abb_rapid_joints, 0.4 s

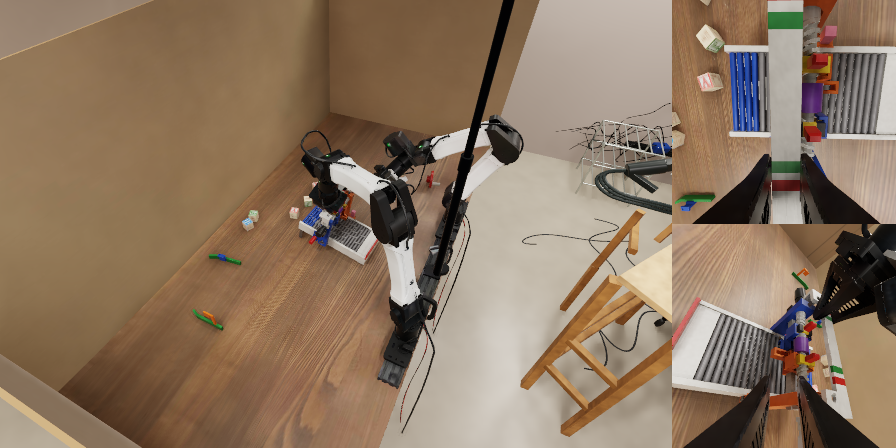R joints 5 64 32 -8 -52 -84, 268 -92 183, 40 82 -40, 70 0 71, 21. L joints -28 109 100 -65 9 65, 362 32 181, 17 -27 -95, -98 4 -19, 18. Camera -65 832 1046, 31 -62 -72, -90 -44 0
T_ROB_R: MoveAbsJ [5.0,64.3,31.7,-7.6,-51.6,-84.4], vmax, fine, tool0;
T_ROB_R: g_MoveTo 21.0;
T_ROB_L: MoveAbsJ [-27.7,108.7,99.7,-65.1,8.8,65.4], vmax, fine, tool0;
T_ROB_L: g_MoveTo 17.8;

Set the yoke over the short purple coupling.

T_ROB_R: g_MoveTo 21.2;
T_ROB_L: MoveAbsJ [-27.4,110.5,96.8,-63.8,7.5,65.1], vmax, fine, tool0;
T_ROB_L: g_MoveTo 0.0;
